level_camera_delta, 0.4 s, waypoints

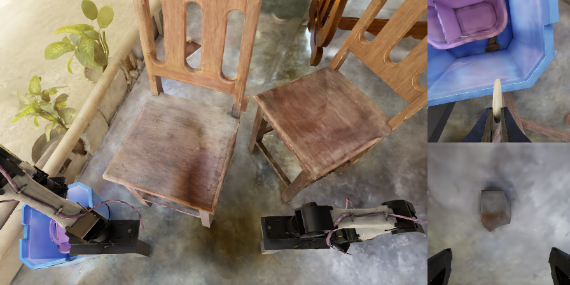R 538 1248 155, 1 100 1, 77 0 -64, 80. L -589 956 277, -10 99 6, -11 -7 99, 6. Camera 1367, 0 88 47, 100 0 0

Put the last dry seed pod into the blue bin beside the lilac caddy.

R486521494498494504501 L507511482494488491495
